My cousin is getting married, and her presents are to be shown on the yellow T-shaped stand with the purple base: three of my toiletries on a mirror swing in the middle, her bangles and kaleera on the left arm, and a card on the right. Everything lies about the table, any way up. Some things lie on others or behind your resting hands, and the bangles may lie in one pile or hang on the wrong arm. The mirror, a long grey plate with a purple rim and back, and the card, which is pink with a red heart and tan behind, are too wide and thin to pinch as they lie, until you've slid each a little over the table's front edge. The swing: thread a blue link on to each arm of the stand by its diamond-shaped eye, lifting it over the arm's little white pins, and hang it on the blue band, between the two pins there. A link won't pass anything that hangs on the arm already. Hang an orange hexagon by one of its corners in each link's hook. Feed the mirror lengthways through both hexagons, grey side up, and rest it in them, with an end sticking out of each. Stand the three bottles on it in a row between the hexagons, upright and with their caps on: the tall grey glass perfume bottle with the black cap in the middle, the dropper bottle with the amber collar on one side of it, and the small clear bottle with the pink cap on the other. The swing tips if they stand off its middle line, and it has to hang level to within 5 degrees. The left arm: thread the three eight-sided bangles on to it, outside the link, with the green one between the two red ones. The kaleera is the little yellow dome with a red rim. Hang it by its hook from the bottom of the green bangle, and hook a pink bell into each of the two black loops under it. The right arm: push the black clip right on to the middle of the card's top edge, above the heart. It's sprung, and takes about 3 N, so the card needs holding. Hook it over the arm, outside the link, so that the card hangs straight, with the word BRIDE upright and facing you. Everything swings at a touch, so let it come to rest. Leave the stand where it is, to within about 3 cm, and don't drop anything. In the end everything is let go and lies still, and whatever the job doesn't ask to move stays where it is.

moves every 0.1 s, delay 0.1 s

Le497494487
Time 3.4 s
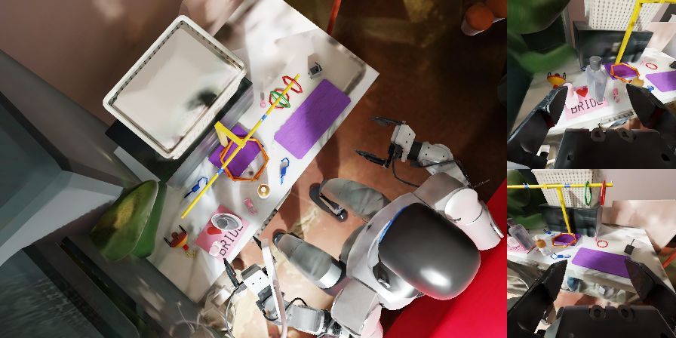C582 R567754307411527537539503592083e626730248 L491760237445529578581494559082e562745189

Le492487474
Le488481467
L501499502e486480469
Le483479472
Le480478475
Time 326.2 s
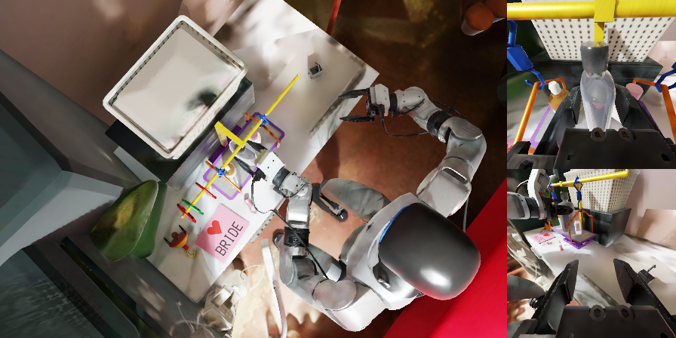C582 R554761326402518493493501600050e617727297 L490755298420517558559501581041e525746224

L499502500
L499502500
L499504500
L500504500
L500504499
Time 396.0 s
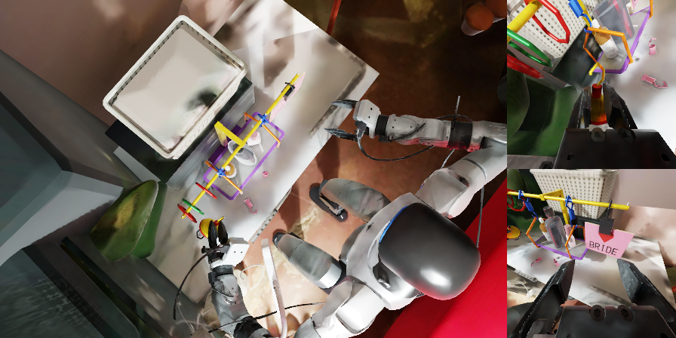C582 R544745316410535526528500596060e629713294 L476761254480530593582558499014e512723185

L497487507518487486490
L498488507518488486490
L497488507518488485490
L497488506517488485490
L497489506517488485490
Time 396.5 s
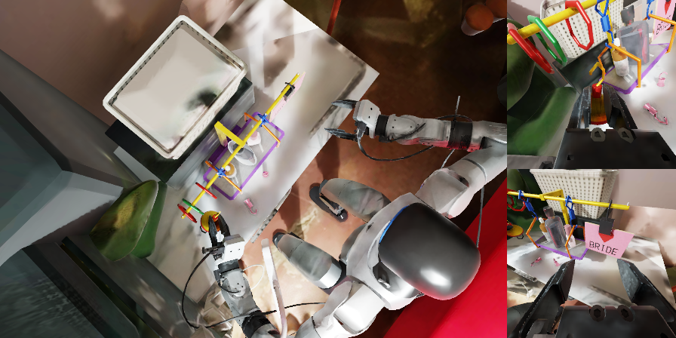C582 R544745316410535526528500596060e629713294 L475757257468513594590537525014e515727185

L498490506517488485490
L498490506517488485490
L498490505517488485490
L498490505517488485490
L499493502511492490490
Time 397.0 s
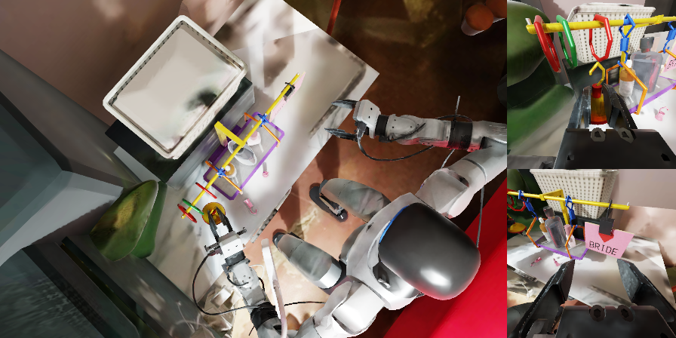C582 R544745316410535526528500596060e629713294 L474754261454500589588509546014e517732187

L500495500506496495490
L500497499503498498490
L501498498
L502498499
L502498499
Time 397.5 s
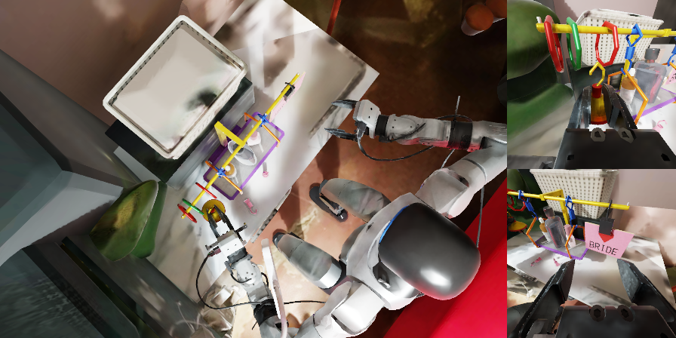C582 R544745316410535526528500596060e629713294 L473753261449498586586501551014e518733187

L502498499
L502498499
L502498499
L502498499
L502498499
L501497500
L501498500
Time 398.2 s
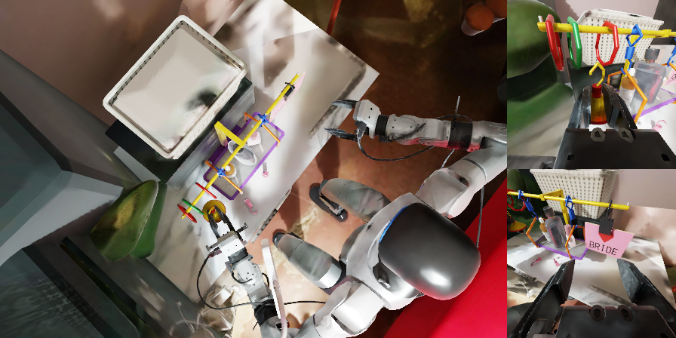C582 R544745316410535526528500596060e629713294 L474753261449497586586500551014e518733187

hold
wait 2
L496498502
L492497505500500501490
L488497507499499502490
L487499507
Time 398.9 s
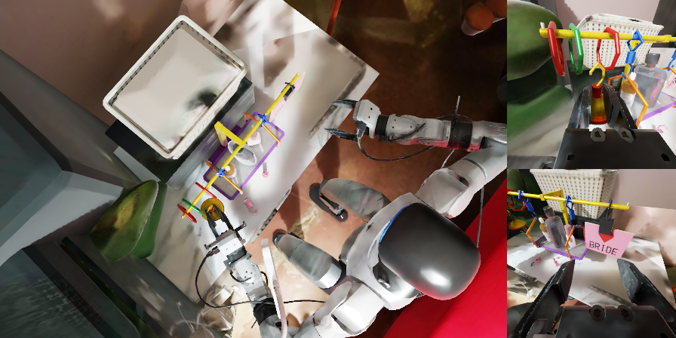C582 R544745316410535526528500596060e629713294 L472752262449495586586500551014e517734188

L488499506498499502490
L487498506
L489499502
L492499498
L494500495
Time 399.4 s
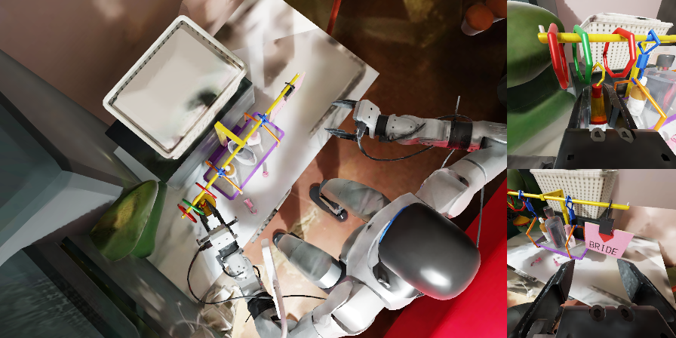C582 R544745316410535526528500596060e629713294 L468751264448495585585502552014e515734191

L494499494
L493501493
L493502492
L493503494
L494505497
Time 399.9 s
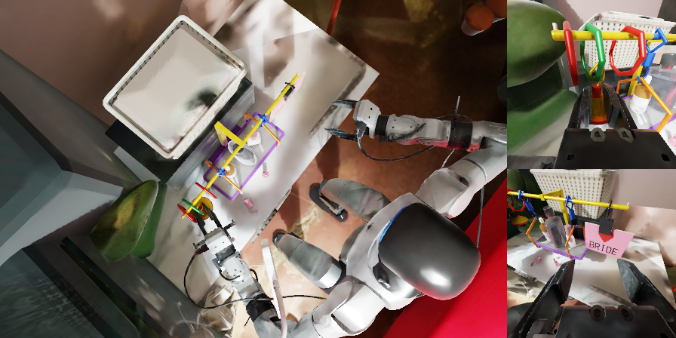C582 R544745316410535526528500596060e629713294 L466751262448496585585502552014e515734191

L495505499
L495504501
L496502500
L497501500
L497499500
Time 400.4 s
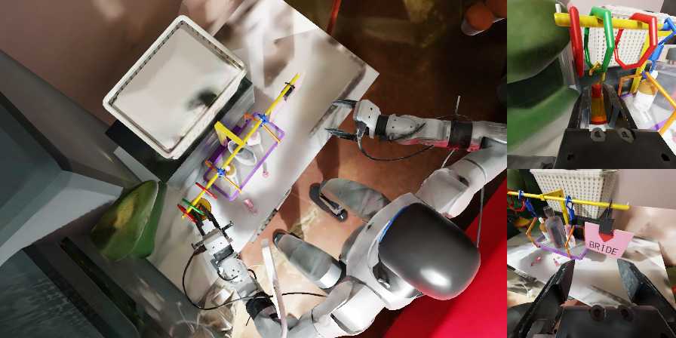C582 R544745316410535526528500596060e629713294 L464754262448496585585502552014e516735192

L498498500
L498498500
L498498500
L498498500
L499498500
L499498500
L499498501
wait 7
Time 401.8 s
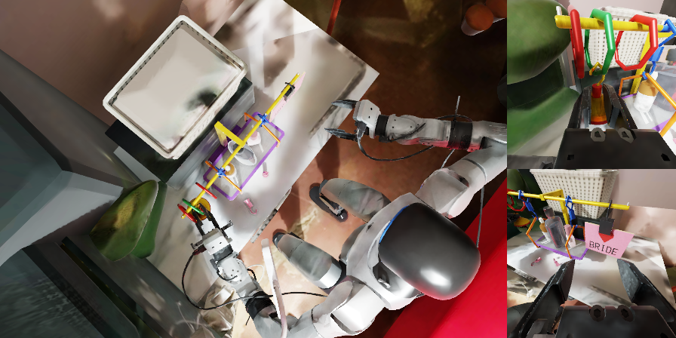C582 R544745316410535526528500596060e629713294 L464753262448496585585502552014e516735193

hold
L499502500
L498503500
L498505500
L499505501
L499502500501499500514
L499501500500500500513
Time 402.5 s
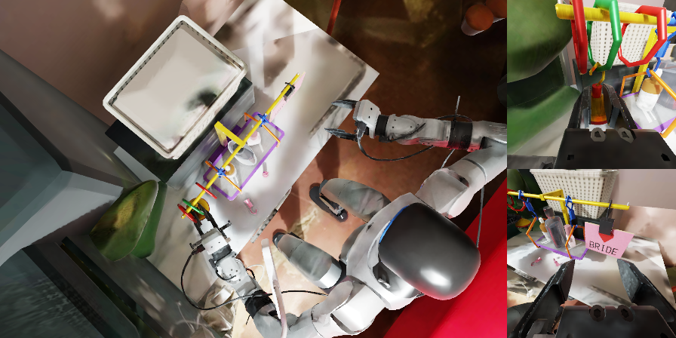C582 R544745316410535526528500596060e629713294 L463755262448496585585503552015e516736194

L500501500500500500510
L501503500
L501503499
L501503500
L506503493
L510503486
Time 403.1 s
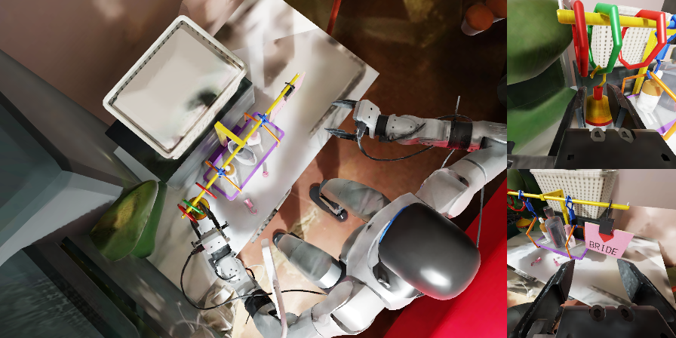C582 R544745316410535526528500596060e629713294 L463754262448495585585503552026e516736193

L512502483
L511500486
L509500488
L506501492
L505501493
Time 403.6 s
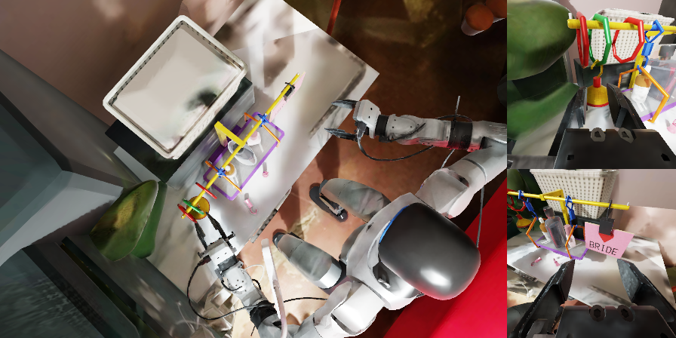C582 R544745316410535526528500596060e629713294 L467754256448496585585503552026e518734188

L504502493
L505502492
L505502491
L505503491
L504503493
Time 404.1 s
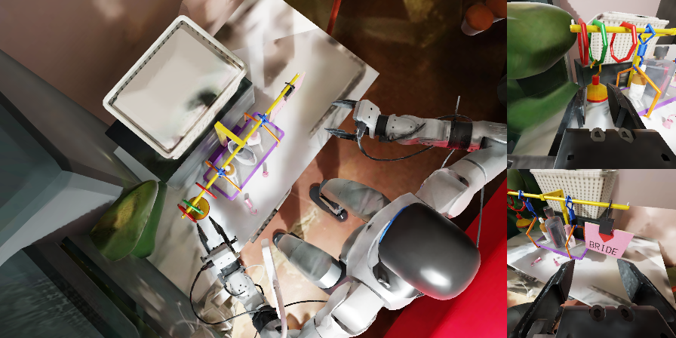C582 R544745316410535526528500596060e629713294 L469754253448495585585503552026e519733186

L502503495
L501503497
L501503497
L501504497
L501504498
